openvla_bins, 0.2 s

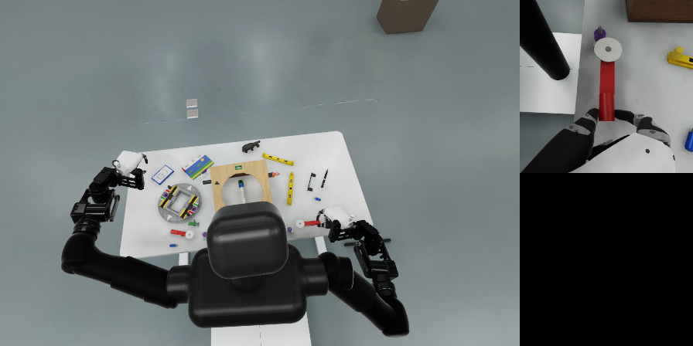R 248 215 1152, -61 42 67, -13 -89 44, 17, tips -3 145 196, -3 166 211, -19 118 166, -41 123 160, -62 131 156. L -486 -25 1142, 24 20 95, 12 -98 17, 30, tips 13 118 202, 14 168 216, 27 115 170, 49 119 164, 70 124 158. Camera 1151, -1 -49 -87

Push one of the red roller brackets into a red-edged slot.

127 127 128 129 128 128 0 128 128 128 128 128 128 128 128 128 128 128 128 128 128 128 128 128 128 128 128 128 77 128 128 128 128 128 128 128 128 128 128 128 128 128 128 128
